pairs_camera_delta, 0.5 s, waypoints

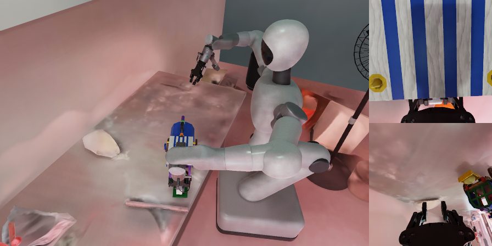R 53 -258 1414, -42 83 37, 54 56 -63, 28. L -23 277 1008, 1 56 83, 100 2 -2, 25. Camera 1016, 0 -75 -66

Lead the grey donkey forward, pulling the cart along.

R: position x=+0 y=+0 z=+0 rotation rx=+0.0 ry=-0.1 rz=+0.0 grip=+1 | L: position x=-1 y=+14 z=-16 rotation rx=+0.2 ry=-0.1 rz=+0.0 grip=-25
